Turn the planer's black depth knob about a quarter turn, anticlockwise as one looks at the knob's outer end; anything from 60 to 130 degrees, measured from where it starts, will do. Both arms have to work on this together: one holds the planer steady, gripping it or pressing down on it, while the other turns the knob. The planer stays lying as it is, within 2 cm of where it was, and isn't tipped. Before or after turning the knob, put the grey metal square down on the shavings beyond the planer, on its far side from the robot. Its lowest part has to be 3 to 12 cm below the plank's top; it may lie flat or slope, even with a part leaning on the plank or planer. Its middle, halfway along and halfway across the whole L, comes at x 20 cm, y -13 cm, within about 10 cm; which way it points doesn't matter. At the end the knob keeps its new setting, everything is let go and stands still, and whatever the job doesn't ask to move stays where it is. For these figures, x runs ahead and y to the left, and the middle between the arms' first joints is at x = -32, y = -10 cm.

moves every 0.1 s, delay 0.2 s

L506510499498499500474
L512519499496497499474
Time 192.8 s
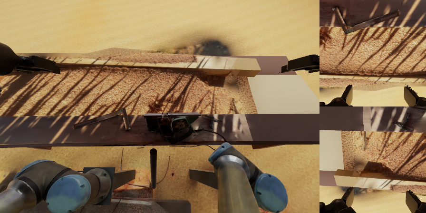C565 R612586320501589546400501500087 L405585318499588547400500499087

L523536498492495499474
L529545497490493498490
L537557496487492498500
L539560496487491498500
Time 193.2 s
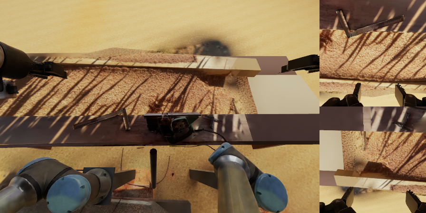C565 R612586320501589546400501500087 L410593318499591542400501495061

L541563496486491498500
L541563495486491497500
L541563495486491497500
L542562495487491497500
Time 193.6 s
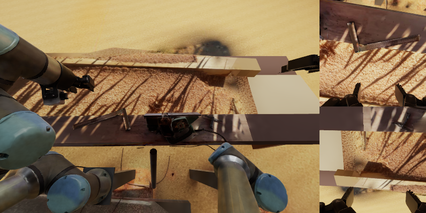C565 R612586320501589546400501500087 L424615316497597526401502484062

L541563496487491498500
L540563496487491498500
L531567496489493498500
L524569497492495499500
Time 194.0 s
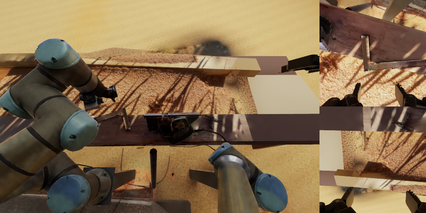C565 R612586320501589546400501500087 L438637315499600509404501472062

L512566498496498499500
L506559499
L500543499
L500532500
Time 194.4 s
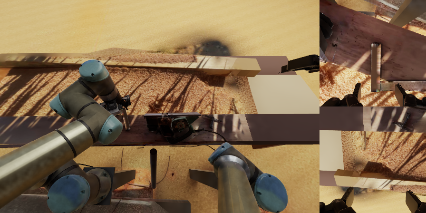C565 R612586320501589546400501500087 L446661314500600500406500467062

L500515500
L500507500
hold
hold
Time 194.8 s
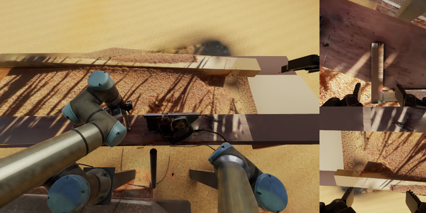C565 R612586320501589546400501500087 L446672314500600500406500467062

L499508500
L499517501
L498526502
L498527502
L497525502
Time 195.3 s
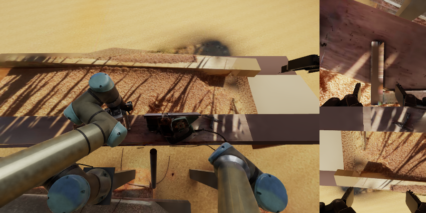C565 R612586320501589546400501500087 L446675314500600500406500467062

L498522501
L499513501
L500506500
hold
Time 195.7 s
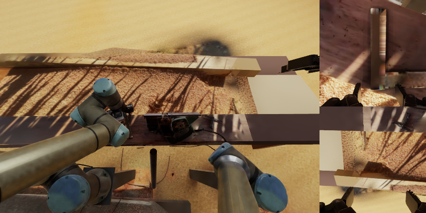C565 R612586320501589546400501500087 L445683315500600500406500467062

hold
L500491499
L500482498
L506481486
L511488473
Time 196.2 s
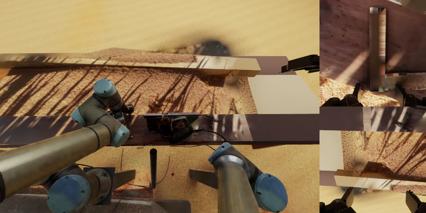C565 R612586320501589546400501500087 L445683315500600500406500467062

L512500467
L510507470
L506514483
L503516492
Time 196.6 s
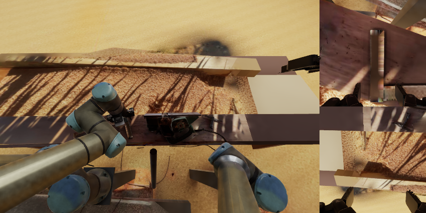C565 R612586320501589546400501500087 L448680306500600500406500467062

L500511500
L499506500
hold
hold
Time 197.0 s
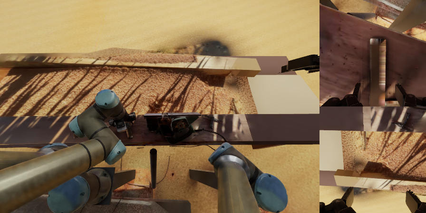C565 R612586320501589546400501500087 L449684303500600500406500467062

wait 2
L500500500500499500460
L500499500500499500460
L500499500500499500460
L500499500500500500460
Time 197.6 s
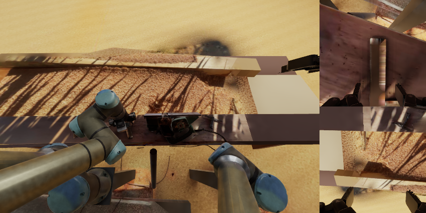C565 R612586320501589546400501500087 L449684303500600500406500467054

L501500500500500500470
L500497500500500500475
L501499501500500500475
L500497500500500500475
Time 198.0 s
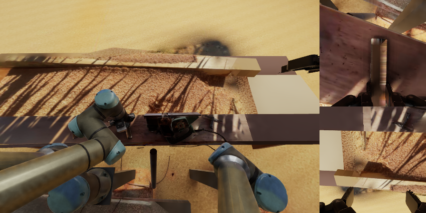C565 R612586320501589546400501500087 L449684303500600500406500466026

L501488501
L501477501
L504465513
L507462524
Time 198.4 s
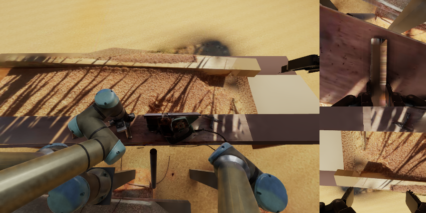C565 R612586320501589546400501500087 L449682303500600500406500466026

L513474547
L516489560
L518501571
L519500571
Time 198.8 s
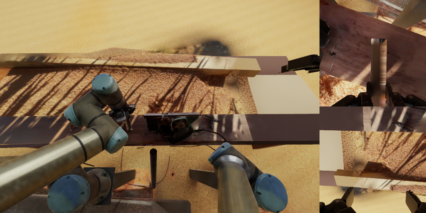C565 R612586320501589546400501500087 L452671313500600500406500467026

R491504495500503502500 L523501570
R482508491500506504500 L527502567
R465515483500512507500 L537505561
R457519479501515509500 L544506556
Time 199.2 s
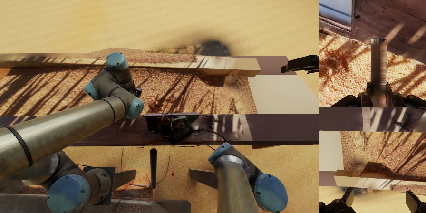C565 R610587319500589546400500502087 L459671339500600500406500467026

R446523473501519510500 L554509546
R442525471501520511500 L560510539
R438526469500522512500 L566513527
R439527469501522513500 L569514521
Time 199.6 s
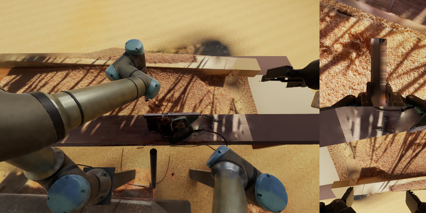C565 R595594312500588547403488521087 L475674358500600500406500467026

R440526469501522512500 L571515515
R440527469501521512500 L571515513
R439526469501521512500 L571515512
R439527470501521513500 L571515511
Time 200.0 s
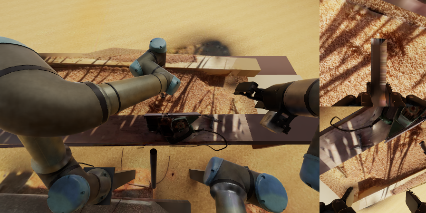C565 R572603301499588548415474546087 L500679366500600500406500467026

R439526470501521512500 L572515512
R439527470500521512500 L571515511
R439527469500521512500 L568520511
R439528470500522513500 L566525510
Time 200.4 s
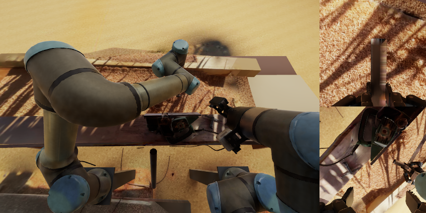C565 R553611291498587549432463563087 L522683369500600500406500467026

R446536480501519511500 L544539507
R452545489501517509500 L524548504
R472550507500510505500 L504546500
R486548517500505503500 L502536499
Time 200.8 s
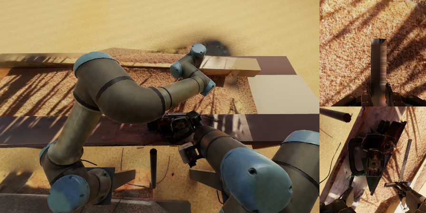C565 R530623281498586551460453579087 L545694374500600500406500467026

R499537521 L501523499
R499528515 L500519499
R500513507 L500510499
R500506503 L500505499
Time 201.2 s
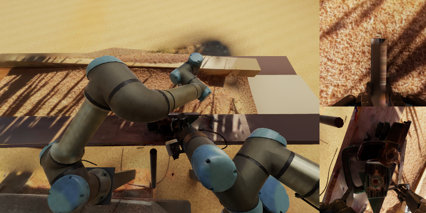C565 R524639285498586551467451581087 L546706374500600500406500467026

hold
hold
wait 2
R500507504 L500500500500500500540
R500514508 L500500500500500500540
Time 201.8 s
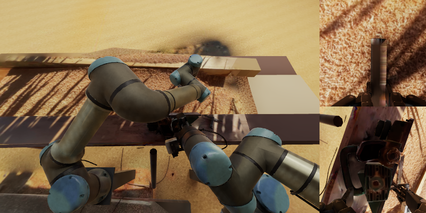C565 R524641287498586551467451581087 L546708374500600500406500466026

R501520512 L500500500500500500540
R501521512 L500500500500500500538
R501521513 L500489500500500500526
R500522513 L500478500500500500513
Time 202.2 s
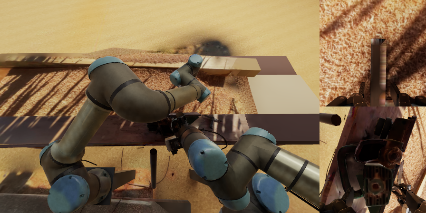C565 R524646290498586551467451581087 L546708373500600500406500466053

R500520512 L497457498
R500519510 L495445497501501499500
R501511506 L478444485502504497500
R501505502 L462453475503506495500
